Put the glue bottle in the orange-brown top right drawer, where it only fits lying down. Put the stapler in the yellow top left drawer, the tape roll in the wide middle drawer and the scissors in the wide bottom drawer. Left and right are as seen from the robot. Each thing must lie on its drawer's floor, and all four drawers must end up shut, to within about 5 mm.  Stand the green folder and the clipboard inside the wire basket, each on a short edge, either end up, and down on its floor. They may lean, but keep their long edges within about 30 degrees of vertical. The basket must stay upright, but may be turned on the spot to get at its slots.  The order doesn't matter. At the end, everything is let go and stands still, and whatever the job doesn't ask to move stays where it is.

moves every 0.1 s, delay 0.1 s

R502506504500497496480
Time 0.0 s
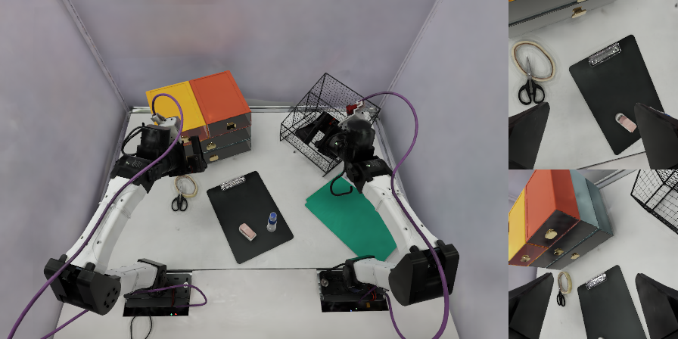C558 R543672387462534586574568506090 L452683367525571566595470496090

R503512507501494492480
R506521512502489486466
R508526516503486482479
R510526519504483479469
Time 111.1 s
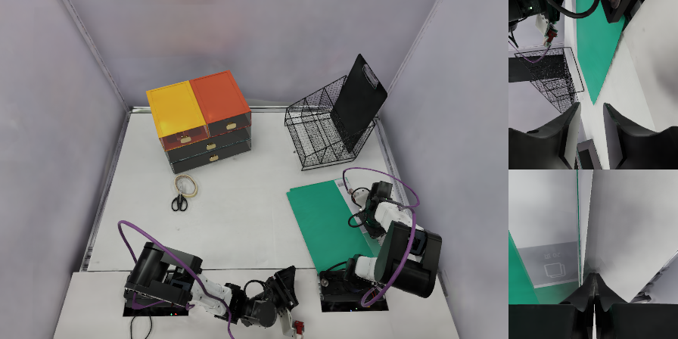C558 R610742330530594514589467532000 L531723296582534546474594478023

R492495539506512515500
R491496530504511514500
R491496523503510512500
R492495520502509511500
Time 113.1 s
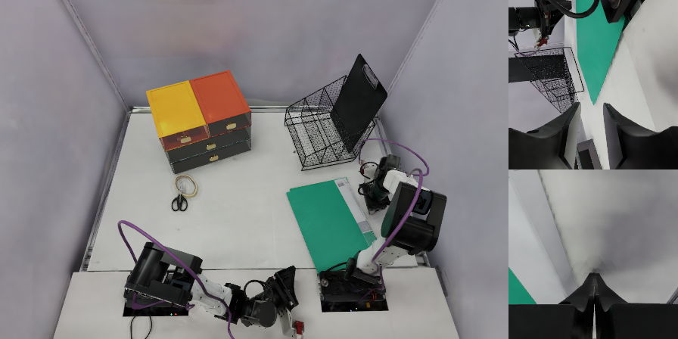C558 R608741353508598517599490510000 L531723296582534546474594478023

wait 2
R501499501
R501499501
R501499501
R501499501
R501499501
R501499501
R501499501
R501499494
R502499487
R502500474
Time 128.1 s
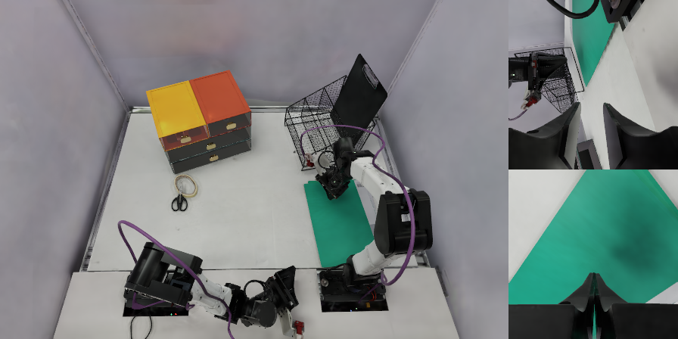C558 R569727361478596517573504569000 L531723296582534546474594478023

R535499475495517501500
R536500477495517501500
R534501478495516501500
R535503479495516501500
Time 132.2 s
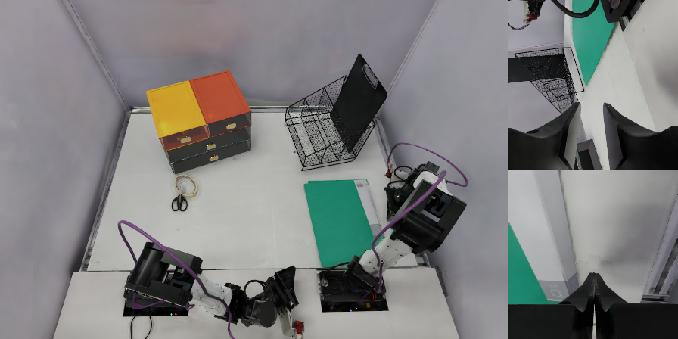C558 R621738346494599516600506499000 L531723296582534546474594478023

R483511496
R476509495498499502500
R471506495498499502500
R464504496
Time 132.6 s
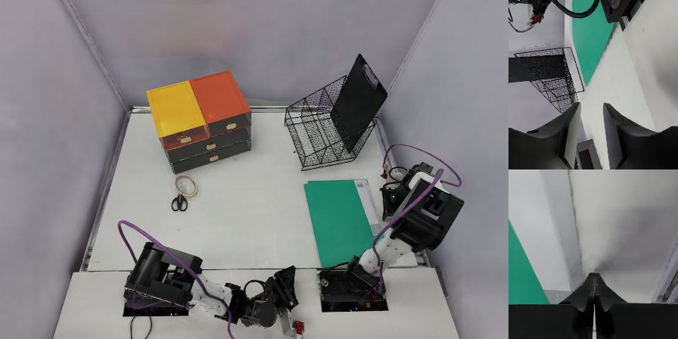C558 R618741346493599515600507500000 L531723296582534546474594478023

R459501496
R455499496
R453498495
R454499494
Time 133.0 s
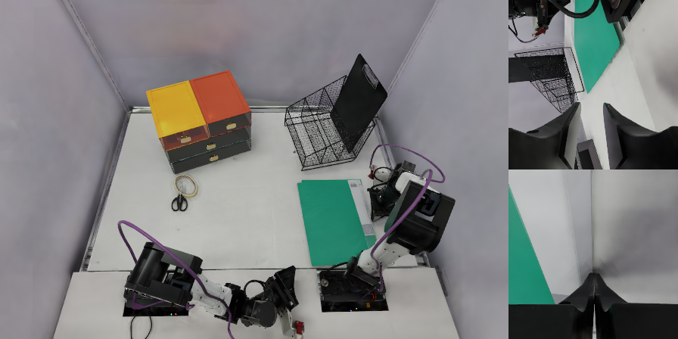C558 R607741347493599514600507502000 L531723296582534546474594478023

R457500493
R467501493
R472501492
R476501492
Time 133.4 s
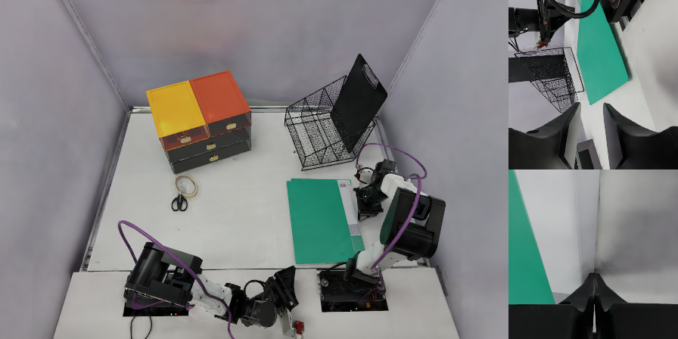C558 R596741347493599514600507502000 L531723296582534546474594478023

R476501492
R478501492
R482501492
R485501492
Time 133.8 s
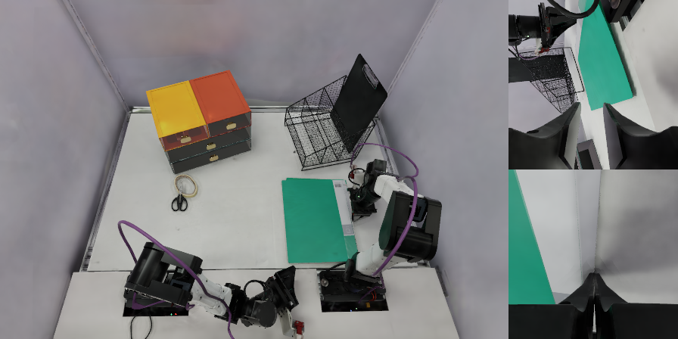C558 R591741347493599514600507501000 L531723296582534546474594478023

R485501492
R485501492
R484501492
R487502492
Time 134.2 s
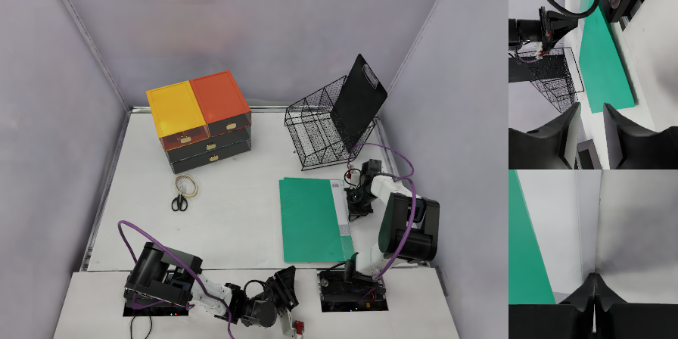C558 R588741347494599514600507500000 L531723296582534546474594478023

R490502492
R493502492
R494501492
R494501492
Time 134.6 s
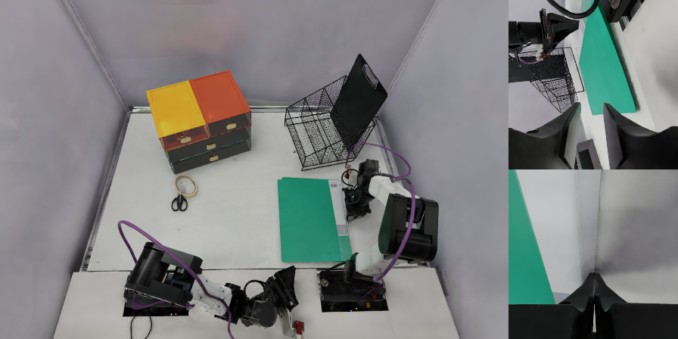C558 R586741346494599514600507499000 L531723296582534546474594478023

R495501493
R496500496
R498501498
hold
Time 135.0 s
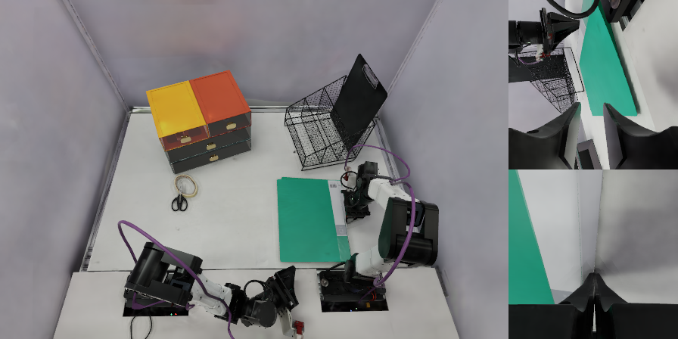C558 R585741345494599514600507500000 L531723296582534546474594478023

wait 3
R493500500
R488500499
R478500498
R472500498
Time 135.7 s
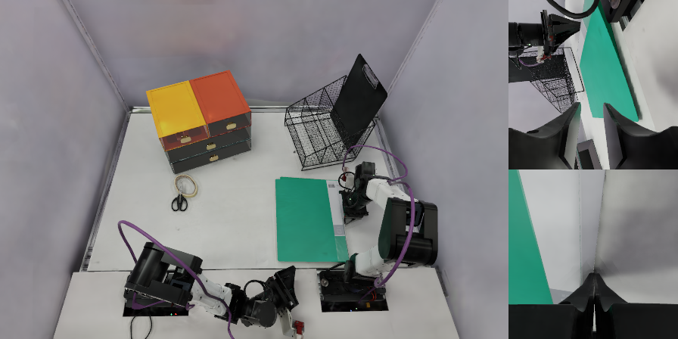C558 R583741344493599514600507501000 L531723296582534546474594478023

R466499498
R463499499501503499500
R462499500501504499500
R462499501501505498500
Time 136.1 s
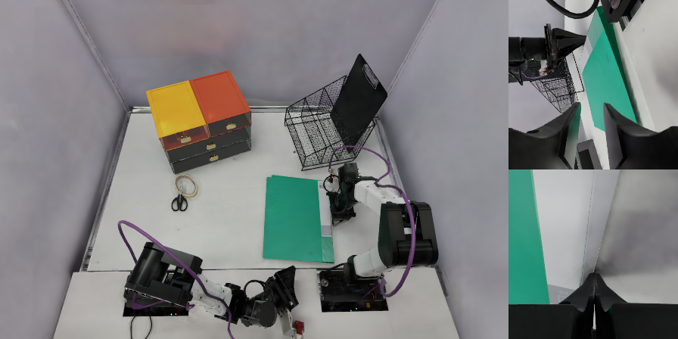C558 R571741343491599513600508505000 L531723296582534546474594478023

R467499502501506498500
R470499503501507498500
R478499506502507498500
R482499508502506498500
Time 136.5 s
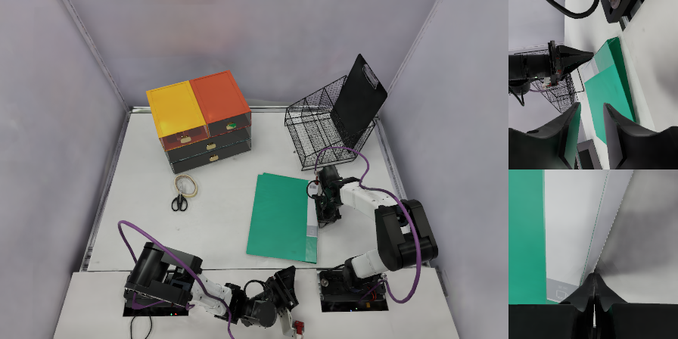C558 R559741340491599512599509505000 L531723296582534546474594478023

R491499511502506498500
R496499512502505498500
R505491513503504498500
R511484512503503498500
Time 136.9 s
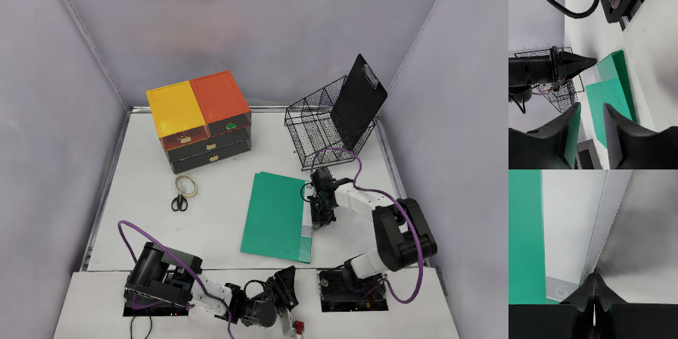C558 R556742339491599511600509502000 L531723296582534546474594478023

R520471509503502498500
R528460506503501498500
R523465504503500498500
R516477502501498497500
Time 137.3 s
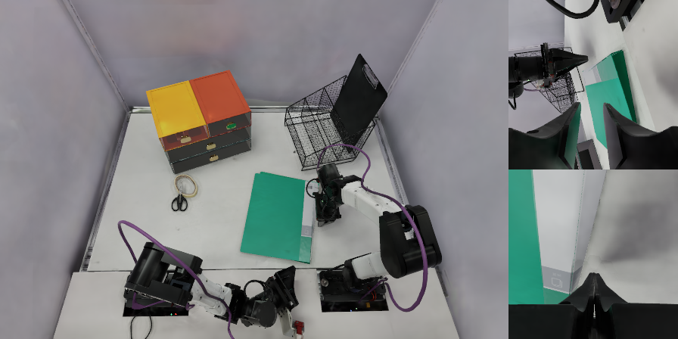C558 R560735341491599514600509499000 L531723296582534546474594478023

R509491499498497497500
R507496499498498497500
R505496503499499497500
R504496504
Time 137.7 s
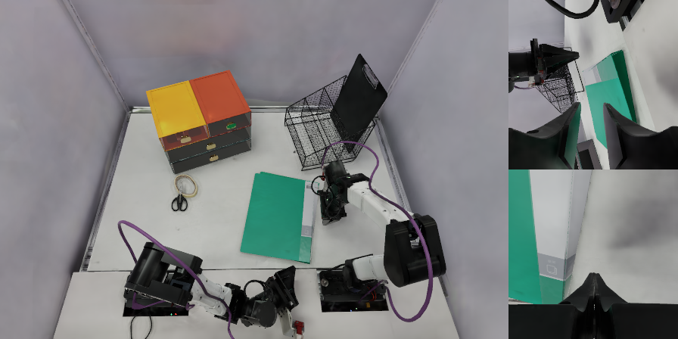C558 R562732340491599514600509500000 L531723296582534546474594478023

R504496505
R503498504
R503500502
R503501500
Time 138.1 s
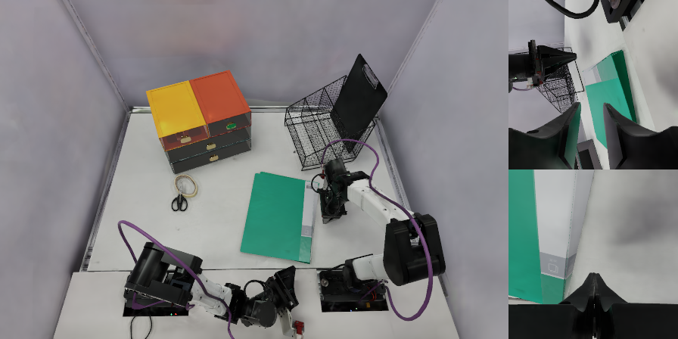C558 R562731341492599514600508501000 L531723296582534546474594478023

R503501501
hold
hold
hold
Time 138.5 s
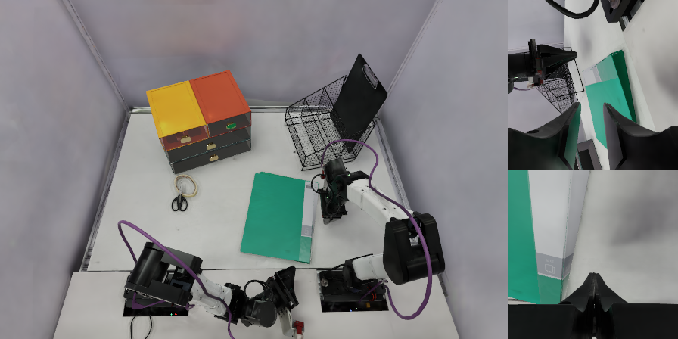C558 R563731341493599514600507501000 L531723296582534546474594478023

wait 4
R500497503500502505520
R501495505499503510520
R502491508499506517538
R501489509498506523522
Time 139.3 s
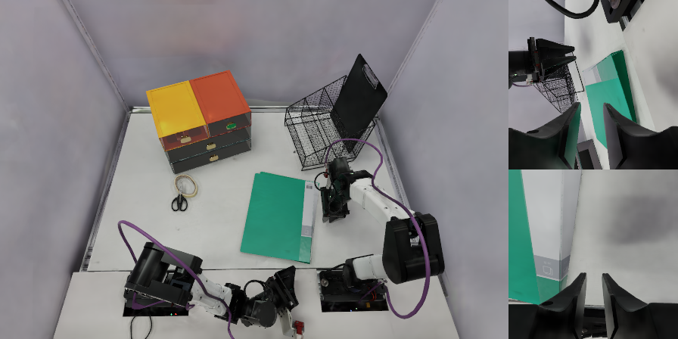C558 R565730342491599514599510497022 L531723296582534546474594478023

R498487508497506526523
R496486507496505528509
R493485507496504530506
R492484506497504531500
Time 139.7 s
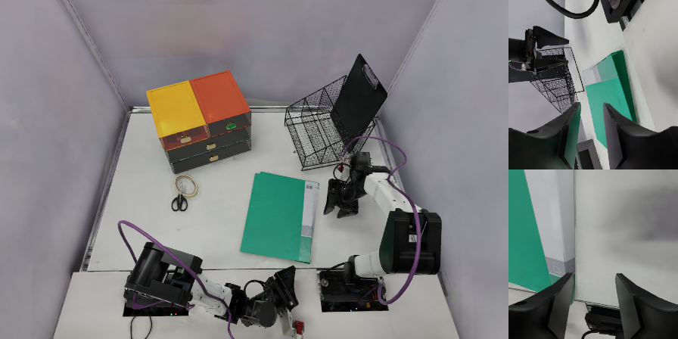C558 R569728347473595515594529485048 L531723296582534546474594478023

R491483506497504532500
R490482506498505532500
R490480507498505532500
R491479507499506532500
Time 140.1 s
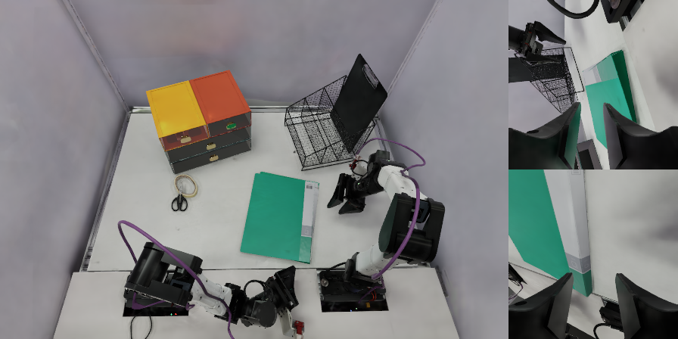C558 R571725350452586516583551476048 L531723296582534546474594478023

R491477508499506533500 L501505501
R491476508499507533500 L503510502500499500500
R491475508499507533500 L504517503500498500500
R492474508499508533500 L506521504500496500500
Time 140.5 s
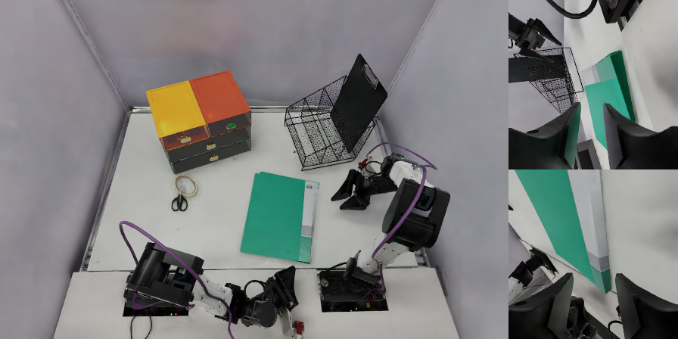C558 R573722354434572520566569469048 L531724296582534546473594479023

R493473509499509533500 L508520505499495498500
R493472510499509533500 L510515505499494496500
R492475507500507527500 L508507505498495495500
R491476506500506523500 L507504505499495495500
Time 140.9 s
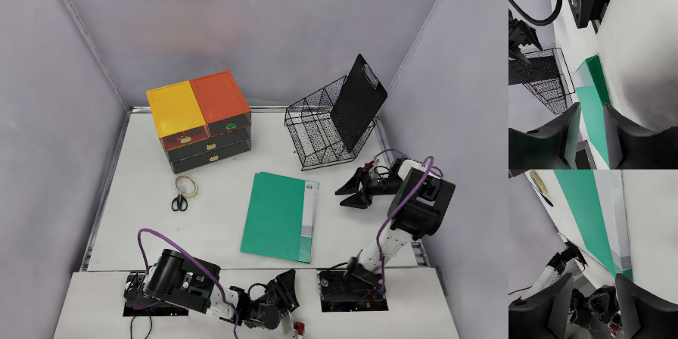C558 R574719357420555524544581462048 L532733296580537548470593479023

R492477505500506520500 L506503506499495495500
R493479504500505517500 L506502505499496495500
R491484504500504514500 L505502507499496496500
R488487503500503511500 L505501509499497496500
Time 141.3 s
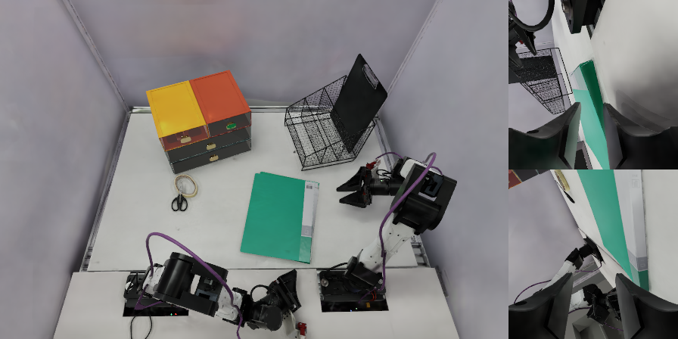C558 R574716359415545527533586461048 L533735296580536549471593479023

R485489503500503509500 L507500511499497496500
R487490502500503508500 L506500510499497496500
R486492502499503507500 L507500509499498497500
R484493501499502507500 L508499508499499497500
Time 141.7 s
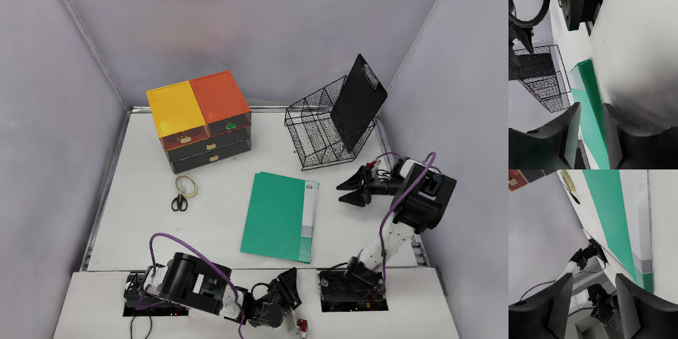C558 R573716360414542529530587461048 L534736299579535550472593478023

R485493499499502507500 L508499507
R486491499500502507500 L507499505
R488490498500502507500 L506499503
R489489498500502507500 L505499501
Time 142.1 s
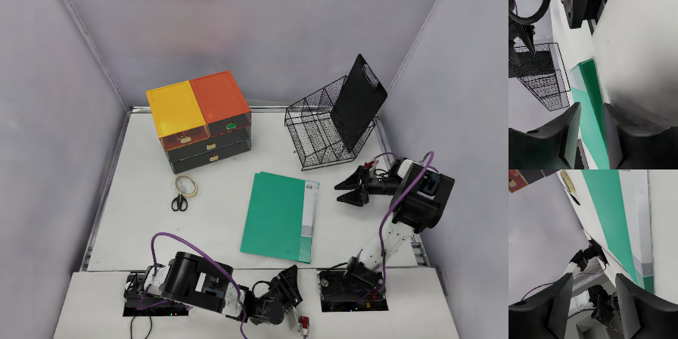C558 R572717360414542529530587461048 L534736300579535551474594477023

R489489497500502507500 L505499501
R489489497500502507500 L505499501
R490490497500501506500 L505499501
R494490500501501504500 L503499501
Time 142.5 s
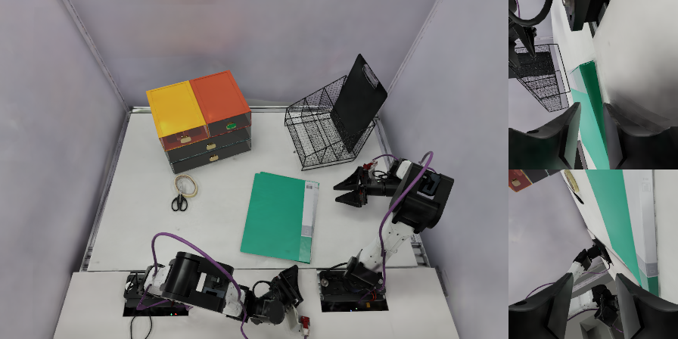C558 R570716360413540529527588460048 L535736300579534551475594476023

R497492501
R499495500
R500498499
hold
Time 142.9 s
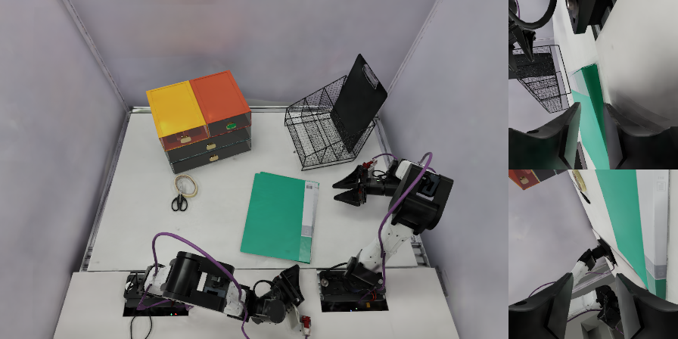C558 R569714360412537531524589462048 L536736300580534550475594476023

R500501498
R500502498
R500502499
R500502499
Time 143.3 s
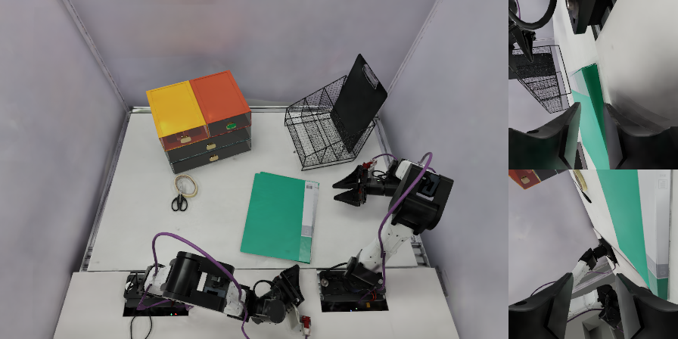C558 R569714360412537530523589461048 L536736300580534550475594476023

R501502499
R501502499
R500502499
R501502499
R501502500 L501500503500499500500
R501502500 L503500505500498500500
R501502500 L504500506
R501502500 L505499506500498500500
R501502500 L505500507
L505500508
